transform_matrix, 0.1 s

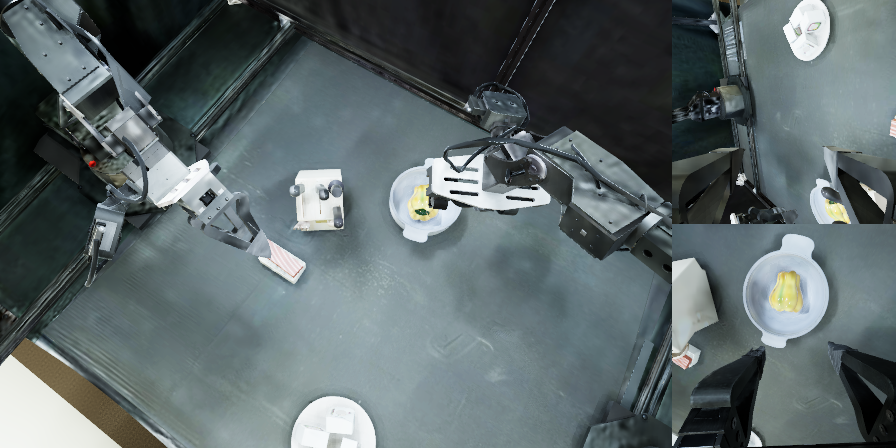R 185 -39 134, 10 25 -96, 51 -84 -17, 59. L -43 125 243, -12 -78 -61, 9 61 -79, 59. Camera -111 -33 706, 29 19 -94, 56 -83 0
right matrix: 0.853 0.513 0.095 0.185 0.478 -0.841 0.253 -0.039 0.210 -0.170 -0.963 0.134; gripper: 0.059
left matrix: -0.989 0.085 -0.118 -0.043 0.145 0.607 -0.782 0.125 0.005 -0.790 -0.612 0.243; gripper: 0.059

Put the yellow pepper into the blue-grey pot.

done
